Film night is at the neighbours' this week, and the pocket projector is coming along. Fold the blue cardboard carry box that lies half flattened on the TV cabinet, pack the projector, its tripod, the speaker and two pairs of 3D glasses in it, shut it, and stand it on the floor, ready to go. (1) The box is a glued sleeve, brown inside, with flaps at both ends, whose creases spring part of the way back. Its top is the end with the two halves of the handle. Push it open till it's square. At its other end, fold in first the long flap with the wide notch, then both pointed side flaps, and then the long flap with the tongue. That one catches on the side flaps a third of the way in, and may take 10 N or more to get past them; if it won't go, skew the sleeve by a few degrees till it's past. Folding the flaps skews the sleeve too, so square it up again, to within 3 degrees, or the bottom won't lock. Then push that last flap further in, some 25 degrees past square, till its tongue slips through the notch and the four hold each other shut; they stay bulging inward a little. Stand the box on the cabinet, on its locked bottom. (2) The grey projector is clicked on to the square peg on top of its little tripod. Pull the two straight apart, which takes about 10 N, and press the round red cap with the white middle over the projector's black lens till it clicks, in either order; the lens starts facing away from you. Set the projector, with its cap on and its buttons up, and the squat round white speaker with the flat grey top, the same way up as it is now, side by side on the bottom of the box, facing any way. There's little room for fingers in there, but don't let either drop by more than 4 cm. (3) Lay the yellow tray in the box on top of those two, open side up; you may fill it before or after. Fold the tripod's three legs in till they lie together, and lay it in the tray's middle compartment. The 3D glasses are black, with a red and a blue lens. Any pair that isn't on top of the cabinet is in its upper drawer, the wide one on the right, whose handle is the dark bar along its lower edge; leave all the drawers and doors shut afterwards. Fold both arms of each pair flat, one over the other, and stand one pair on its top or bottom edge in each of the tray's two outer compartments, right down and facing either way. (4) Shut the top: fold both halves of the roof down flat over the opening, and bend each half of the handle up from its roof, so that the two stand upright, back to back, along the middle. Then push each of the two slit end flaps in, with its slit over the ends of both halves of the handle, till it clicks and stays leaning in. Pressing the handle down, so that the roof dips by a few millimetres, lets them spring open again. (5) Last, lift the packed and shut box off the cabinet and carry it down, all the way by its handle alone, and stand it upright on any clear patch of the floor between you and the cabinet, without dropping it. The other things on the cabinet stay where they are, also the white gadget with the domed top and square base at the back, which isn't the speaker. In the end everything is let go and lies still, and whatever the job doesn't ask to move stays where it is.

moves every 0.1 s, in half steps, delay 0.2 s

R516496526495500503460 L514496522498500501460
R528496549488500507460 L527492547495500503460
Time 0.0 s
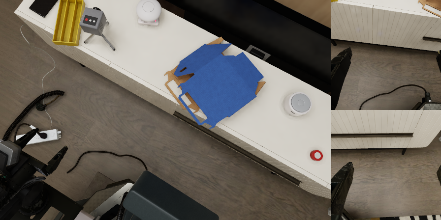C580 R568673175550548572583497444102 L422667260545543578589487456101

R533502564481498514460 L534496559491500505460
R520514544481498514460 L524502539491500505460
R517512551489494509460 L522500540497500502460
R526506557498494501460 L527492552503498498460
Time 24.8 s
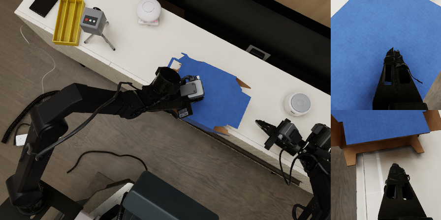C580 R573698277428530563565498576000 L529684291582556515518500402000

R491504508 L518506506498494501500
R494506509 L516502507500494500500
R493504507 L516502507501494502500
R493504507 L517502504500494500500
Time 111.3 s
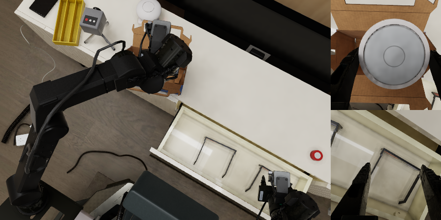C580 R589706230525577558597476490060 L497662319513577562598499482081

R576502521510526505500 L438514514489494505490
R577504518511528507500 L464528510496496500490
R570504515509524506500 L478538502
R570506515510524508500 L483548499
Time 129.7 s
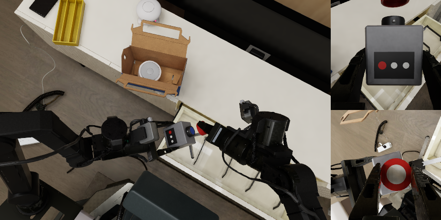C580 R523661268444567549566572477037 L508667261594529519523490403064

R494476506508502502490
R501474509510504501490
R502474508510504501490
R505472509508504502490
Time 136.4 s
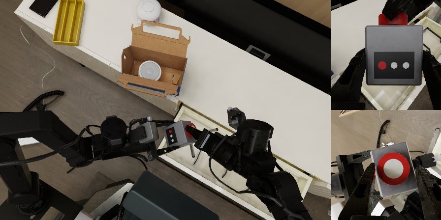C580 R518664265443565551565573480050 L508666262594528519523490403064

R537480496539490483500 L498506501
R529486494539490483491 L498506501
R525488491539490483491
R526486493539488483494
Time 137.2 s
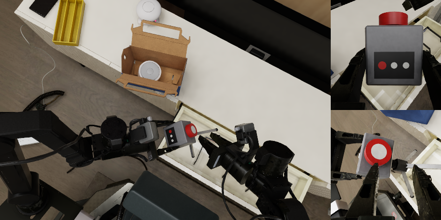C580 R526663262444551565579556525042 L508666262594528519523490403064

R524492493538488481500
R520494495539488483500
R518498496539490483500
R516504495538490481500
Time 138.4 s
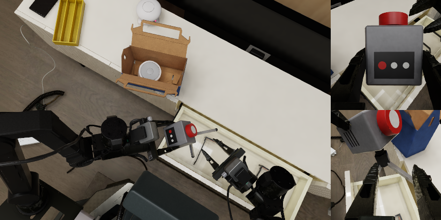C580 R528670257433521571571490569042 L508667262594529519523490403064

R502526499527492486500
R503518501523492488500
R506508501514496492500
R507506503514498492500
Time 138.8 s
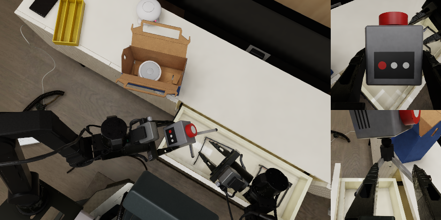C580 R526676255429514569563470572042 L508667262594529519523490403064

R505502504518498491500
R504508502520496490500
R504510502520494490500
R505506504515498493500
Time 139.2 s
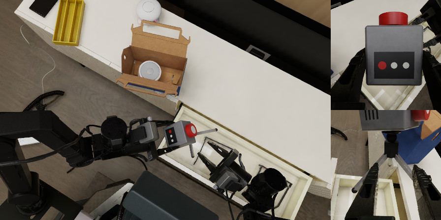C580 R526678255427512567558461571042 L508667262594529519523490403064

R506500506507502496500
R506494506505502497500
R506488506505502497500
R507488507505502497500
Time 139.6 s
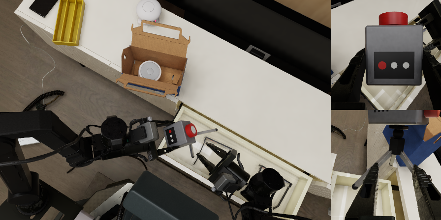C580 R525680254425510565555455570042 L508667262594529519523490403064

R507488507506502499500
R506490506
R505492504
R504494502
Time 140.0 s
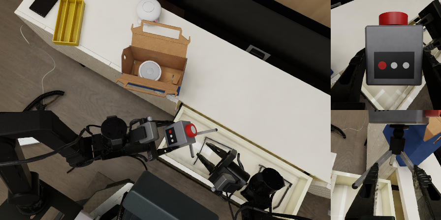C580 R525680254425510565555455570042 L508667262594529519523490403064

R503496501
hold
hold
hold
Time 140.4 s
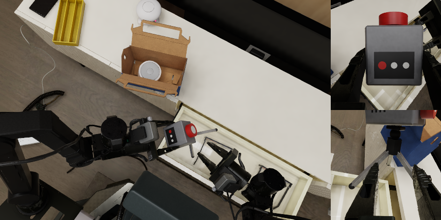C580 R526679255426510566555454569042 L508667262594529519523490403064

hold
R485502514499500503500
R469504526498500508500
R459506530499498510500
R460512522496496509500
R467512518498496508500
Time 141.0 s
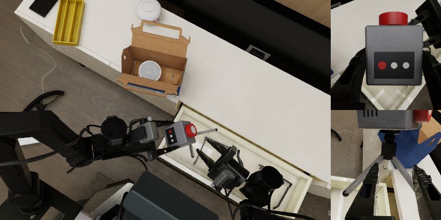C580 R525679257426508567557455568042 L508667262594529519523490403064

R477508512
R480510510498498504500
R483508510
R483506510498498504500
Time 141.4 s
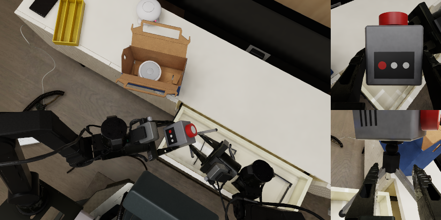C580 R520679261425505566558458569042 L508667262594529519523490403064

R482506509
R482508509498498504500
R482508509
R485508507499500503500
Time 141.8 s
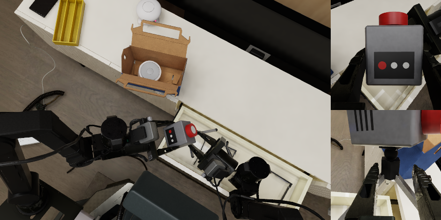C580 R517679263425503566559460570042 L508667262594529519523490403064

R489506502499500503468
R493508500498498501468
R496506500498498501481
R498502501500500500488
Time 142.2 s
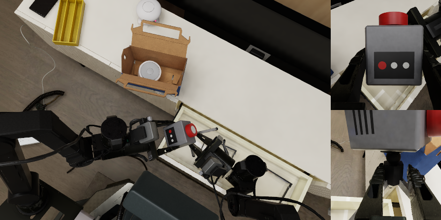C580 R516680264425502566560461570026 L508667262594529519523490403064

R498502501500500500488
R498502501500500500488
hold
hold
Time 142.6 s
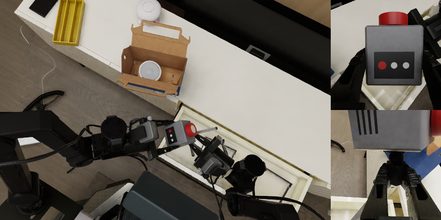C580 R515680264424502565559462571022 L508667262594529520523490403064

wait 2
R503500501502500487490
R506498501504498476490
R511500503502498485490 L494486499
R514502503 L490472499
R515510502 L486472497
R518516503498506497490 L490480499
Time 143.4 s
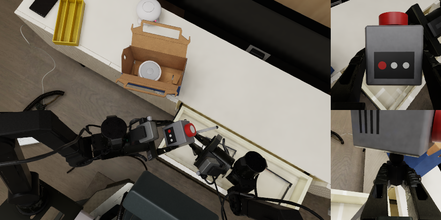C580 R515680264423507563554454571022 L508667262593530519523490403064

R517520501496504498490 L490484499
R505510497 L490494499
R505506497 L488492500
R506508499 L487490501
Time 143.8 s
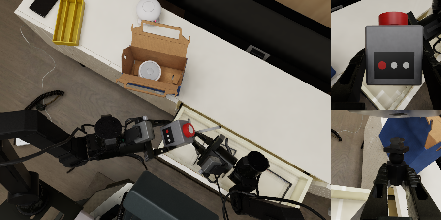C580 R518683265425509565555454570022 L506663261594528519522490403064

R507506500 L487490501
R504504500 L491494501
L497498502
L497504502
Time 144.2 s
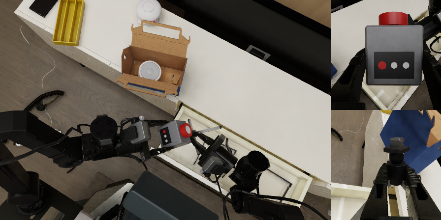C580 R519684265424509565555455570022 L504661261594528519522490403064

R499496498 L498504504
R501496497 L498502504
hold
hold
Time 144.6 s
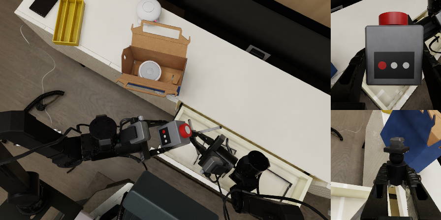C580 R519685265424509565555455571022 L504661261594528519522490403064

hold
hold
R512500493 L491476515498488501490
R524500485 L480450529498476501490
R525502487 L486444523500480496490
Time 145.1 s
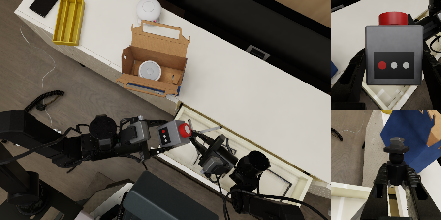C580 R519684265424509564554455571022 L503661262593530520524490403064

R524488493493502507490 L497454525498484497490
R523474495484500517490 L502476534496484505490
R519464500480498521490 L506476544494480506490
R514458508479498523490 L507470550495478503490
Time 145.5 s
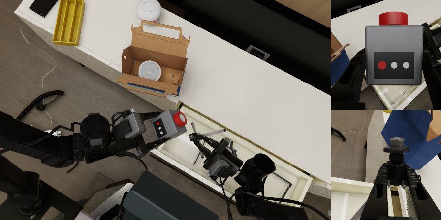C580 R522684262423509563556460573022 L501654267589532533538490408064

R510454513480498524490 L507476550494478506490
R510454513480498524490 L506482548494480506490
R509456511481498523490 L507484550494480506490
R508458509479498523490 L507488550493478507490
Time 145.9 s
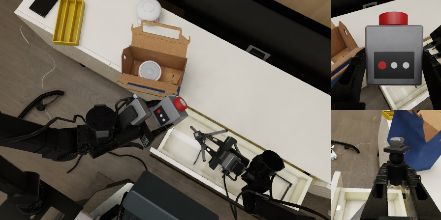C580 R524678263421505561559483579022 L501651276582538543551489414064

R506458510479496523490 L508492547493478507490
R507456512480496524490 L507496545493480507490
R507456512480498524490 L507498545493480507490
R508458509479498523490 L507500545492478510490
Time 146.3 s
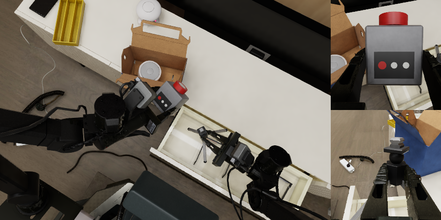C580 R525671265419501558558506581022 L502649285573544553563488423064

R508458509479498523490 L507502545492480510490
R508458509480498524490 L507502542492480510490
R508458509481498523490 L504506545492478510490
R506458510480496521490 L507506542494480509490
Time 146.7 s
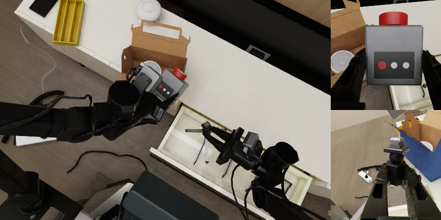C580 R526665266418497557553530579022 L502649293562552559574488433064

R506458510479496523490 L506510544492480510490
R508456509480498524490 L505512542492480510490
R508458509481498523490 L505514542492480510490
R506458510481498523490 L505514542492480510490
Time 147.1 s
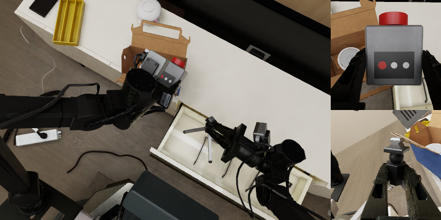C580 R527658268417492556544552573022 L503650300550559564583490445064

R506458510480498524490 L505516542490480511490
R505458509481496523490 L504518540490480511490
R504458507480496521490 L504520540493480511490
R505458509480498521490 L504520540493480511490
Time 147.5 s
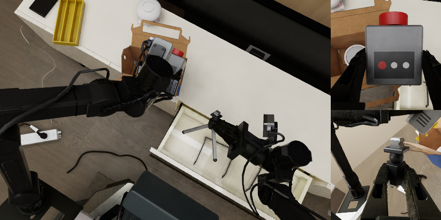C580 R529651270418486556532570564022 L503653308537566565590492457064

R507458507481498523490 L504526540490482511490
R505456509481498523490 L502528538490482511490
R502462508483498522490 L501544525490486511490
R501464506485498518490 L501552513491490508490
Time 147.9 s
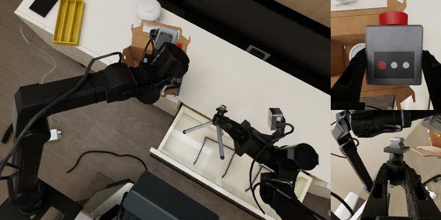C580 R530644271420482557518584552022 L503658314524573564595497469064

R500470504488498515490 L499554506490494506490
R499482503494498509490 L497544502491496505490
R498488501 L497532499495498503490
R498492501 L497526499
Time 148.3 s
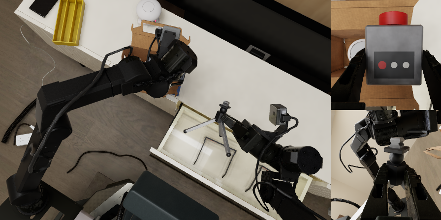C580 R531639272421479558506591542022 L503666317517578561597499474064

R498496501 L496524498497498502490
L496522498
L497518499497500502490
L497522499
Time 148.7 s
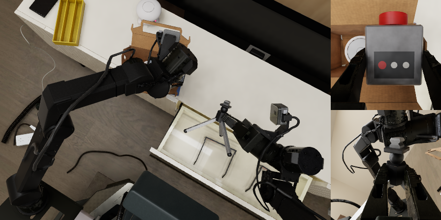C580 R531639272421478558506590542022 L503671316516579559597499475064

L496524498496498505490
L496518498
L498510501
L499504503
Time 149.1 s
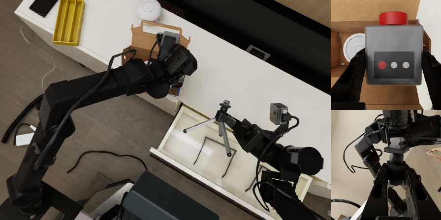C580 R531638272421478558506590542022 L503674316515581557597500475064

hold
hold
hold
hold
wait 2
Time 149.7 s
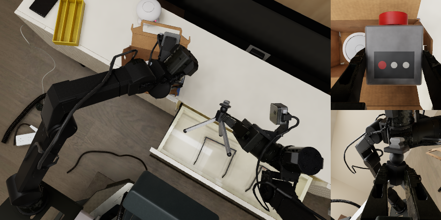C580 R531638272421478558506590542022 L503674316514581557597500475064

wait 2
L500520500497500495490
L501540497491500489490
L498558497483502492490
L496562498480502494490
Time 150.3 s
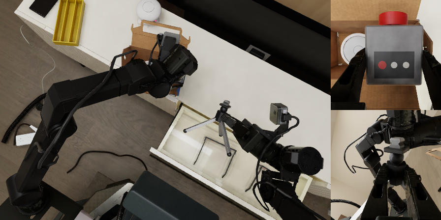C580 R531638272421478558506590542022 L503676316516581556597497476064

L498560504481500495490
L498556504482500497490
L498542501485502498490
L498530501487502498490
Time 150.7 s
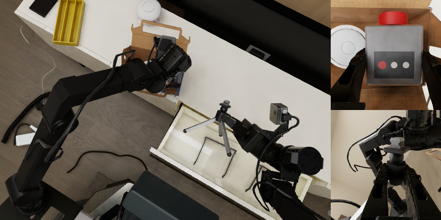C580 R531638272421478558506590542022 L503688316521587545596490476064

L498522504488502500490
L499520503488500500490
L499520503491500501490
L501516502493502500490
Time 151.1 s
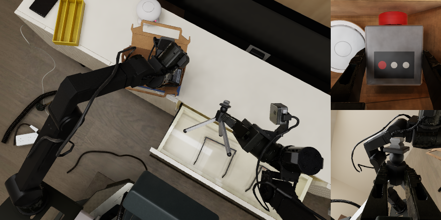C580 R531638272421478558506590542022 L503693316522590537596487475064

L501514502494502499490
L501514502496502500490
L500516500494502501490
L500512500
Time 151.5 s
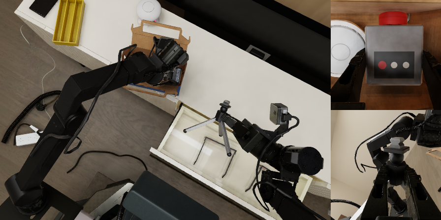C580 R531638272421478558506590542022 L502697316521592532596486476064

L500506500
hold
hold
hold
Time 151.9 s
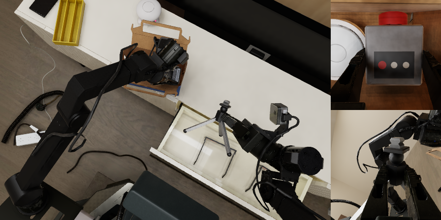C580 R531638272421478558506590542022 L502699317521593530596486477064

L502498499500502500514
L502498499500502500508
hold
L501502497
L500504496
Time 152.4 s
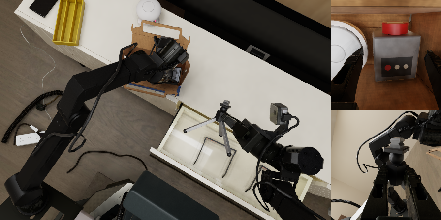C580 R531638272421478558506590542022 L502698317521593531596486476072

L501504497
L499504498
hold
L496472493
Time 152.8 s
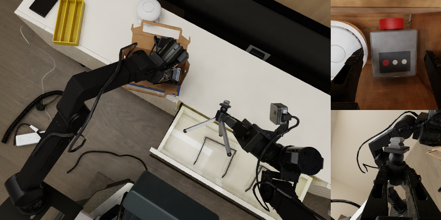C580 R531638272421478558506590542022 L502698317521593531596486476072

L494440490
L494408490507500496500
L498390492512498493500
L492384479514500489500
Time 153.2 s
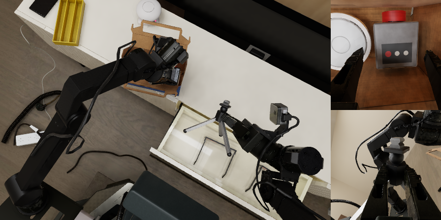C580 R531638272421478558506590542022 L501693315520593529596487475072

L490384469516504483500
L494404456508512474500
L500424453499518468500
L500452453492522468500
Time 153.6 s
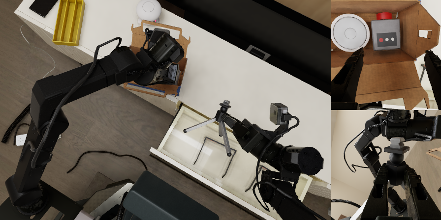C580 R531638272421478558506590542022 L500675312526589537595483474072

L501468455488522470500
L501472460489522471460
L499472463491520470460
L499468463490520469460
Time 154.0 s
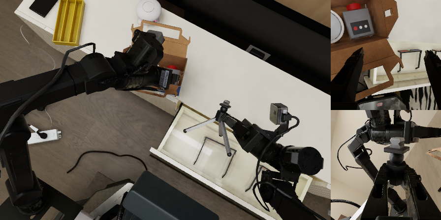C580 R531638272421478558506590542022 L502661302554580526581458460065

L499470463490520469460
L500472465489520471472
L499472463489520471490
L501470464490520469500
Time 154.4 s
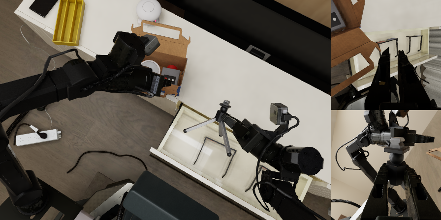C580 R531638272421478558506590542022 L503655294574566509562437452005

L501470464490520469500
L501472464491520470500
L501472464489520471500
L501472464488520470500
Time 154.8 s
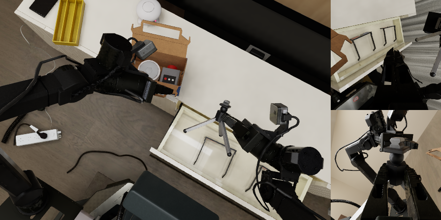C580 R531638272421478558506590542022 L504648286587548492538422450000

L501472464488520470500
L505474462489520471500
L509474461488520470500
L516484469493514481500
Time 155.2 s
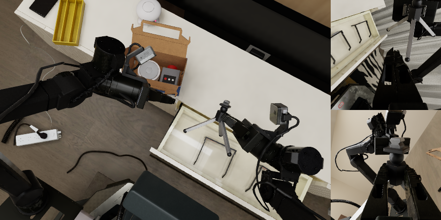C580 R531638272421478558506590542022 L505641278593526474512413452000

L520500479498506492500
L521506485498502497500
L519504488496502498500
L517504490
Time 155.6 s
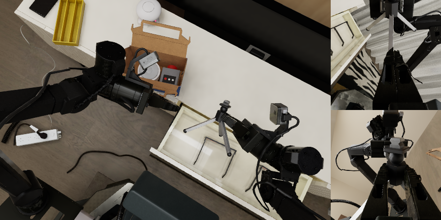C580 R531638272421478558506590542022 L508638273593514466497411455000

L515502491497502499500
L515500491
L516498492498502497500
L511500495
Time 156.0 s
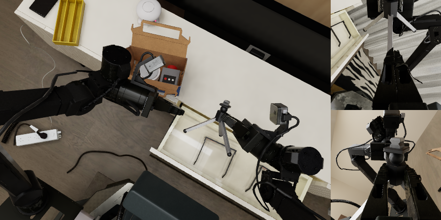C580 R531638272421478558506590542022 L510638271593512465495410456000

L506500499
hold
hold
hold
